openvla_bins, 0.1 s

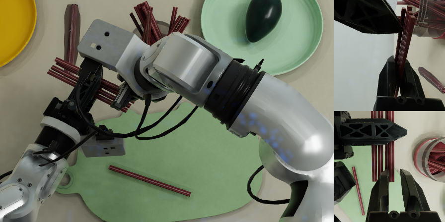R -53 -32 780, -35 13 93, 46 -84 30, 14. L -98 -53 803, 45 -83 33, 1 37 93, 5. Camera 833, -2 -36 -93

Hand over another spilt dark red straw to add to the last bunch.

127 129 128 127 128 128 0 128 128 128 128 129 129 0
